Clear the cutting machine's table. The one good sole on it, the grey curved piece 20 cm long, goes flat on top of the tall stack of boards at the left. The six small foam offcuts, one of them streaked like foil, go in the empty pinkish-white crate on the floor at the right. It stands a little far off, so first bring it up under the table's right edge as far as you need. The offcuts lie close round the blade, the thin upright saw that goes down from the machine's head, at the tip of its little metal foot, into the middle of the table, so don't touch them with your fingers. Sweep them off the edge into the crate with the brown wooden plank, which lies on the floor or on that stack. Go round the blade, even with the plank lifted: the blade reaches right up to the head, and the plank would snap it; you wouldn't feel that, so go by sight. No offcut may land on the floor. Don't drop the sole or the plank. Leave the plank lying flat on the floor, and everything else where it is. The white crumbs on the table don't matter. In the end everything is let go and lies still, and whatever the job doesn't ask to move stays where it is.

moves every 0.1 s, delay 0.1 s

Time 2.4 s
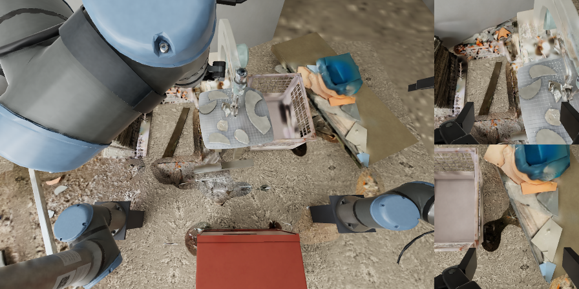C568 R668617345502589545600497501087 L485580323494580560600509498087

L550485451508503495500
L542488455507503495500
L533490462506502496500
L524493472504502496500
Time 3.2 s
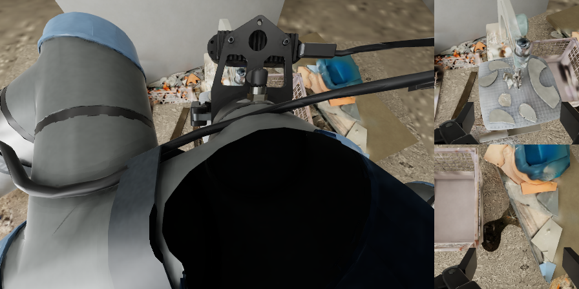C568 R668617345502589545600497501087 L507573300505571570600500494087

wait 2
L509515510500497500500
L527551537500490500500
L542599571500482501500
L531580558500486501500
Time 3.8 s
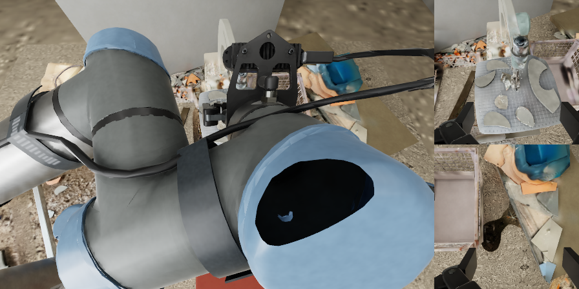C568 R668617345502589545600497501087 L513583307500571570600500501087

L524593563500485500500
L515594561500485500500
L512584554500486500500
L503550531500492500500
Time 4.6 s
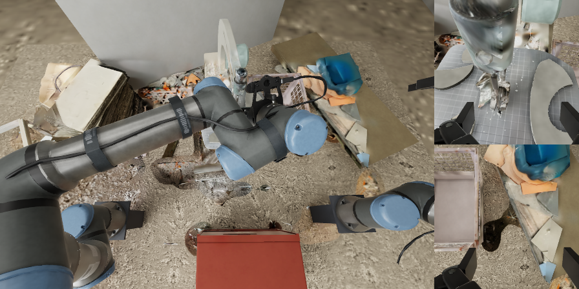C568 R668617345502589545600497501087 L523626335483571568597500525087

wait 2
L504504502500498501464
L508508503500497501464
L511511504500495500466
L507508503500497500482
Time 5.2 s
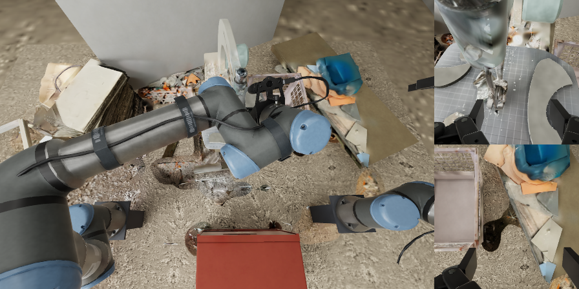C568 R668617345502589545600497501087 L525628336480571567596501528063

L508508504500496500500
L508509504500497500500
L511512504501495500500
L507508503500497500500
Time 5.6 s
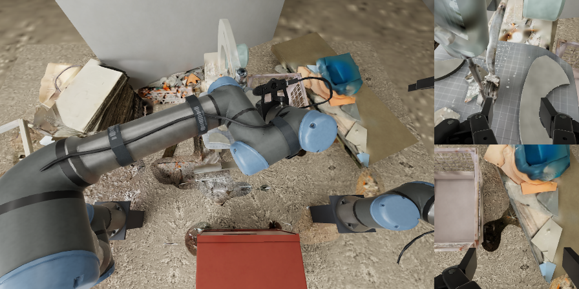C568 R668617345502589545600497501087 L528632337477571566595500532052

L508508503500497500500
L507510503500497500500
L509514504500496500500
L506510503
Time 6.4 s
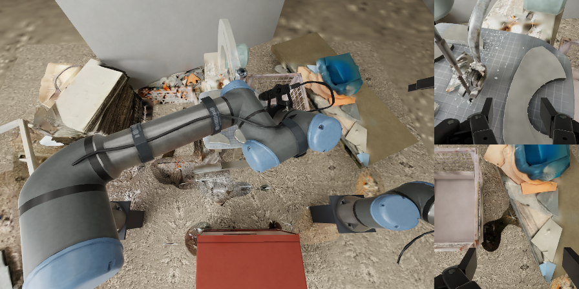C568 R668617345502589545600497501087 L532639339473571565593500538052

L502509501
L501509500
L500509500
L499506500
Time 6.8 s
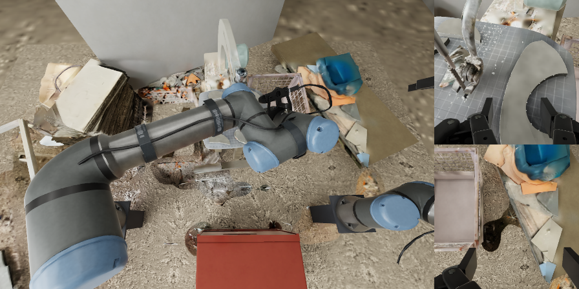C568 R668617345502589545600497501087 L533642339473571565592500538052

L500504500500499500460
L500501500500499500460
L500501500500499500460
L500499500500500500465
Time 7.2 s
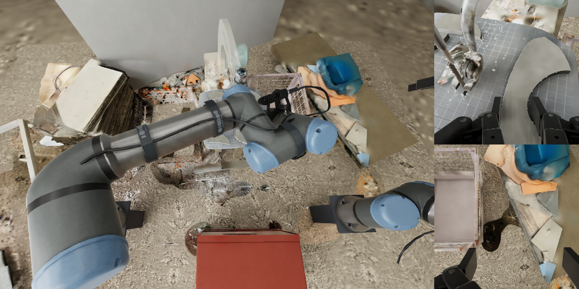C568 R668617345502589545600497501087 L533643339472571565592500539030

L500499500500500500475
L500500500500500500475
L500500500500500500475
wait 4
L500494500
L500488500
L500483500
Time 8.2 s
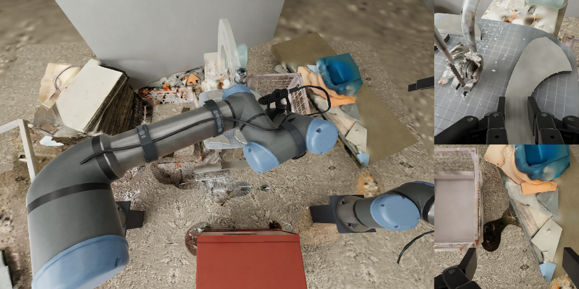C568 R668617345502589545600497501087 L533642339472571565592501539025

L500484500
L500489500
L499494500
L499497500
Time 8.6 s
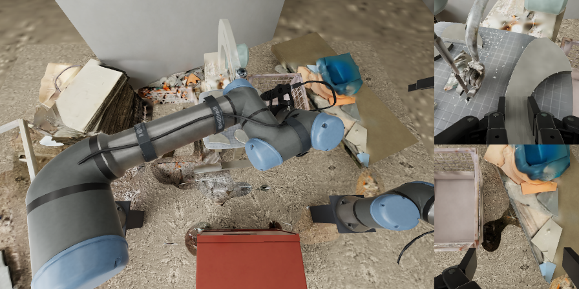C568 R668617345502589545600497501087 L533638339472571564592501539025

L499497500
hold
hold
L501491481500503500490
L502472434500511500490
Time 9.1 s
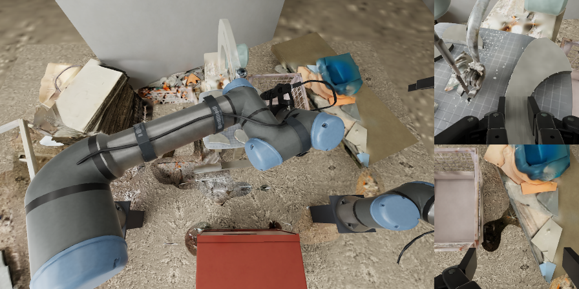C568 R668617345502589545600497501087 L533638339472571565592500539025

L496451374500522500490
L495461399500517500490
L480459385500520500490
L466461379500522500490
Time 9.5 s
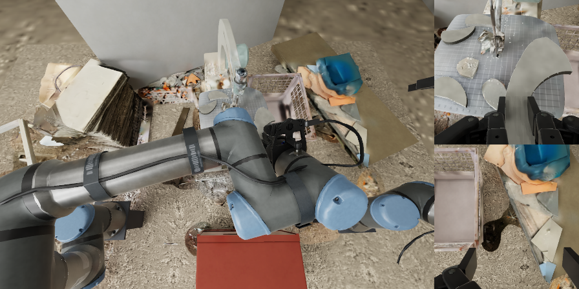C568 R668617345502589545600497501087 L531624305486571569598500520025

L467466392500521500490
L465474419500517500490
L474486450500511500490
L478489456500509500490
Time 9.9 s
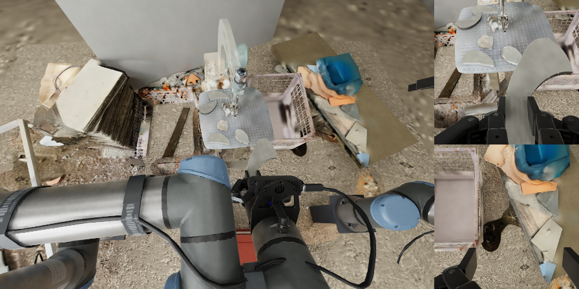C568 R668617345502589545600497501087 L519613270502571570600501496024

L494498489
hold
hold
hold
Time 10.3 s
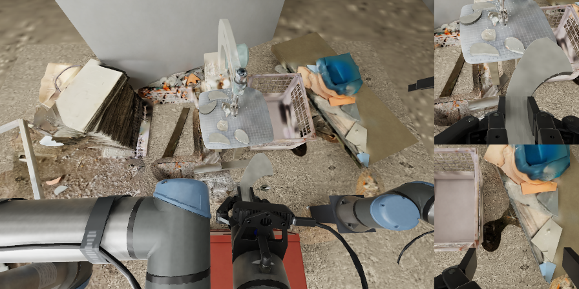C568 R668617345502589545600497501087 L515611264506571570600500492024

L499501505
L493503519499498500490
L483505540498496501490
L471507560496494501490
L459509575495493500490
L446511585495492500490
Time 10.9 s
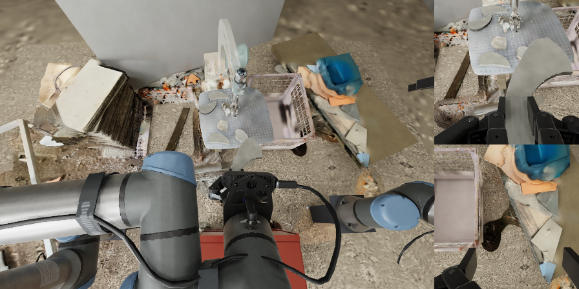C568 R668617345502589545600497501087 L509613279501573568600501497024

L434513589496491499490
L423515588497491499490
L413517584497490498490
L405518576498491499490
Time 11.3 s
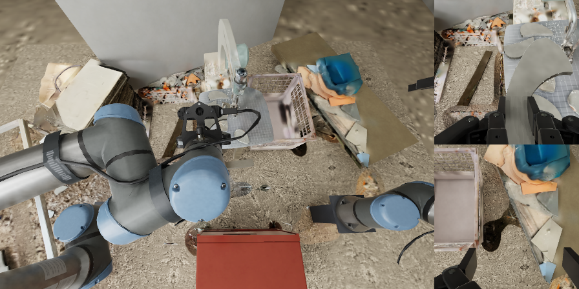C568 R668617345502589545600497501087 L485618311495576564600500508024

L400519566500491499490
L400519554502492499490
L402519543503492500490
L409518531504493501490
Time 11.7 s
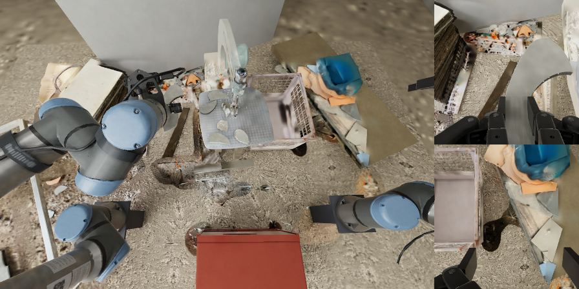C568 R668617345502589545600497501087 L450625335489576564598499519024

L417518521504494502490
L429515513504495502490
L441513507504496502490
L457510503503497502490
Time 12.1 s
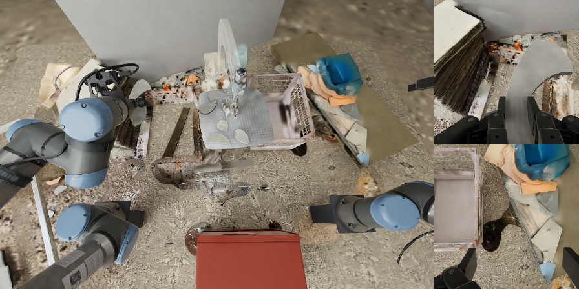C568 R668617345502589545600497501087 L422631343482573566597500526025

L474507501502498501490
L489503501
L497501500
hold
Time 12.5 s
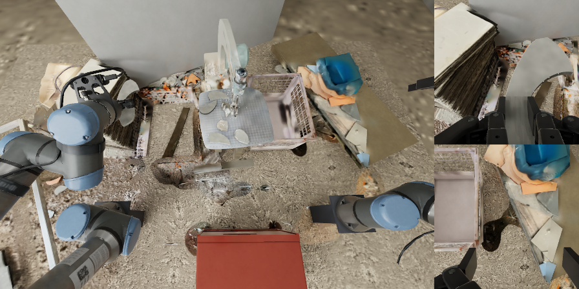C568 R668617345502589545600497501087 L412633344480571567596500528025

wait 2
L499503504
L495509516498501500490
L489519535496503500490
L479529553493505500490
L467537567493506500490
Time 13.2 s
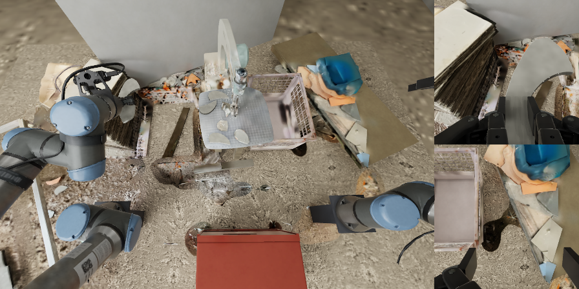C568 R668617345502589545600497501087 L410637351481573566596501526024

L451544575493507499490
L435551578495508498490
L420555576497509497490
L407558569499509498490
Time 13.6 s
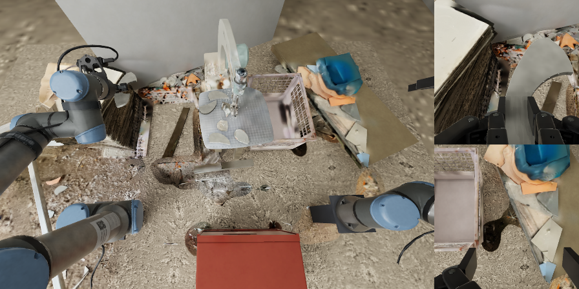C568 R668617345502589545600497501087 L392653378488578561598501517024

L396559557502509498490
L391557543504508499490
L393554528506507499490
L402547516507506501490
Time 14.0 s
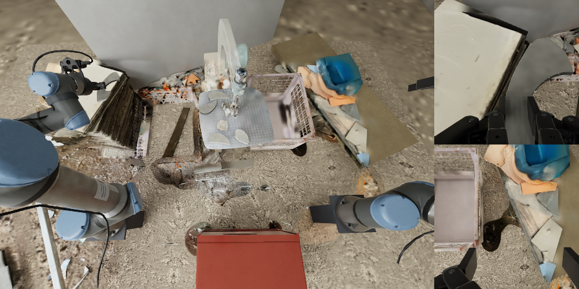C568 R668617345502589545600497501087 L356674398497577564600499507024

L417540505507505501490
L436530499506504502490
L460518497503502501490
L482508499
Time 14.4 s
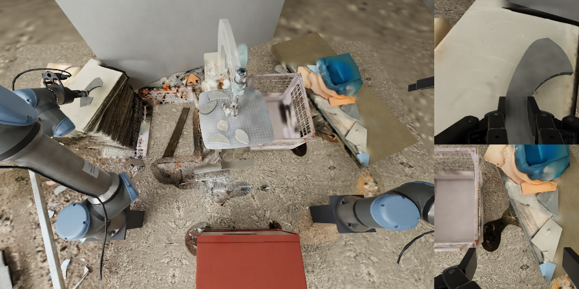C568 R668617345502589545600497501087 L328687401500572570600500501024

L495502500
L500501501
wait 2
L500506500
L500511500
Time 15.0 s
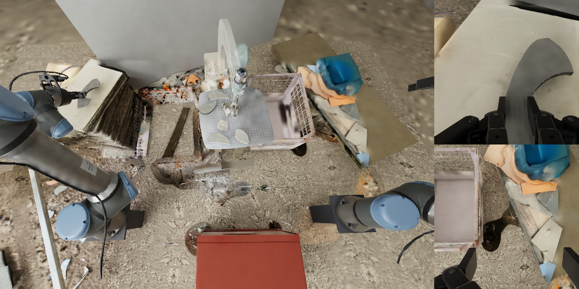C568 R668617345502589545600497501087 L325689401500571570600500500024

L500514500
L501513500
L501512500
L501511499
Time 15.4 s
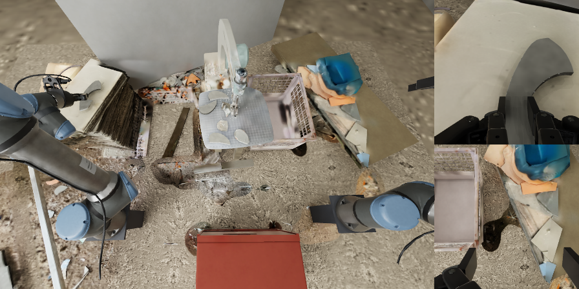C568 R668617345502589545600497501087 L325693401500571570600500500024

L500510499
L500508499
L500505500500500500518
L500502500500500500518
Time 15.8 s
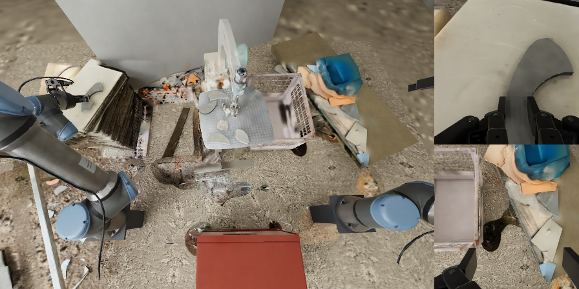C568 R668617345502589545600497501087 L325696401500571570600500500024

L500500500500500500518
L500500499500500500510
hold
hold
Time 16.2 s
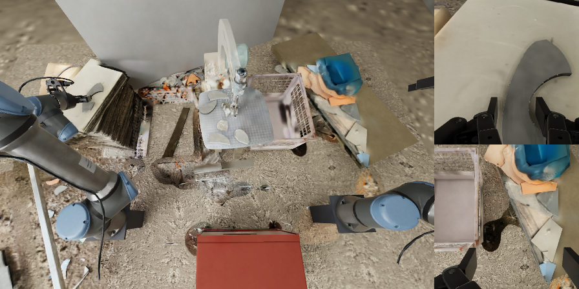C568 R668617345502589545600497501087 L325696401500571570600500500042

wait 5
L500494500500500500540
L500488500500500500540
L500484500500500500540
L500483501500500500532
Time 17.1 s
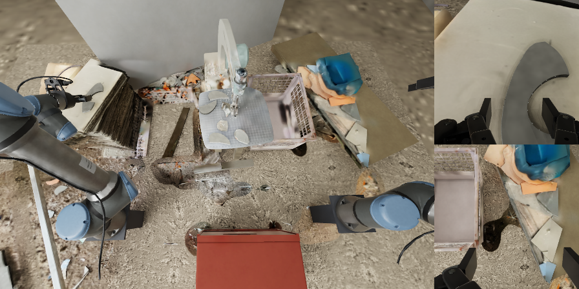C568 R668617345502589545600497501087 L325694400500571570600500500062

L500488501500500500520
L500493501500500500508
hold
hold
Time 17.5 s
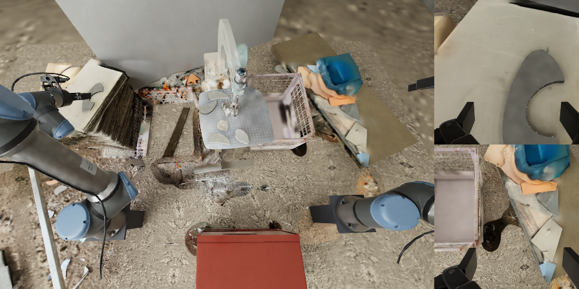C568 R668617345502589545600497501087 L325690401500571570600500500087

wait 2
R497502502
R490506509497499501500
R479513519493498501500
R467521528488498502500
R456530535485497502500
R446540539482497503500
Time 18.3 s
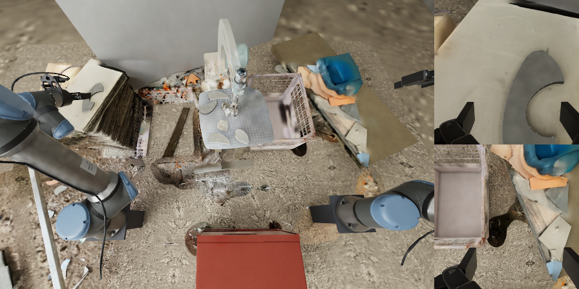C568 R660622352500593536600499503087 L325690401500571570600500500087

R438550542480497502500
R431560541478498502500
R427569539476498501500
R425577533476499500500
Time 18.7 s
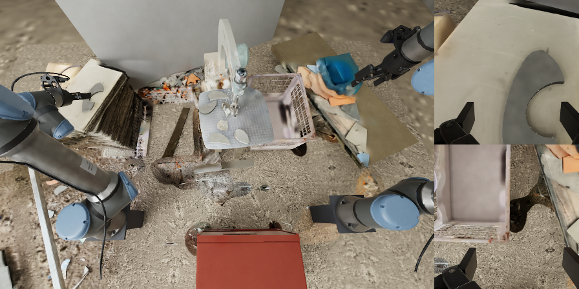C568 R638641367496599512600504506087 L325690401500571570600500500087

R426584527475499499500
R428589519476500498500
R432591512477501498500
R438590504479501497500
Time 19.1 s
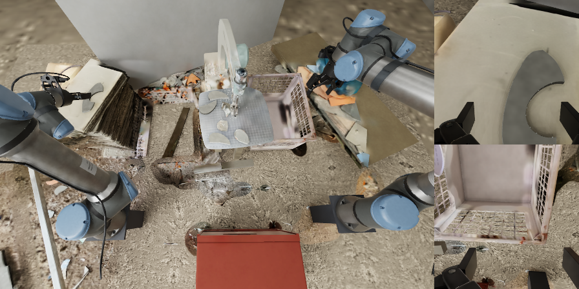C568 R612671377496598482600505505087 L325690401500571570600500500087

R446585499480501496500
R455577494482501496500
R465564492486502496500
R474550492490502497500
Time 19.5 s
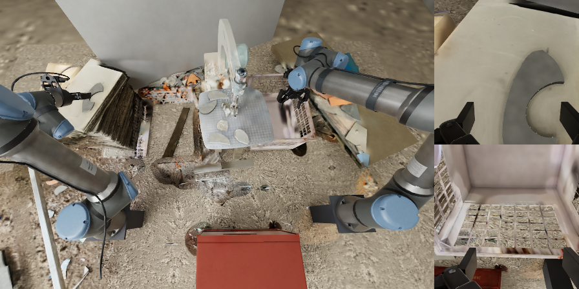C568 R594700377500591459600502503087 L325690401500571570600500500087

R485531494494501498500
R493514497497500499500
R498504499
hold
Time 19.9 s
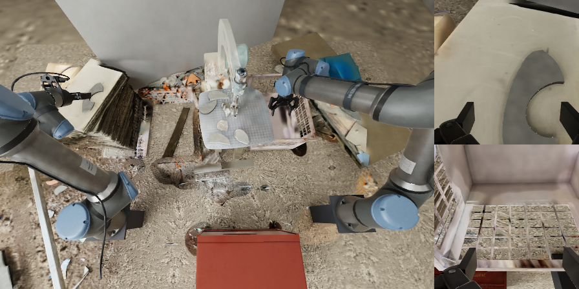C568 R588711375501588452600500502087 L325690401500571570600500500087

hold
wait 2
R497513499
R488547495
R480590488
